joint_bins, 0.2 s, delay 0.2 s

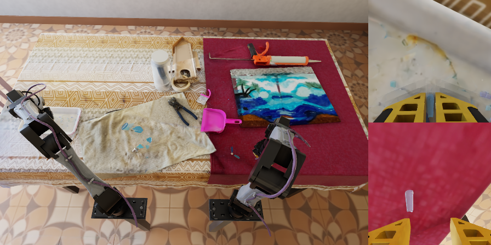R joints -30 89 48 -49 3 31, 203 -357 37, -3 -5 -100, -87 -49 5, 33. L joints 49 146 125 -49 8 22, 396 640 14, 33 15 -93, 43 -90 0, 4. Camera -148 -16 955, 50 0 -87, 1 -100 1

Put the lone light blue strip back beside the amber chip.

128 128 128 128 129 127 90 128 128 128 128 128 128 0
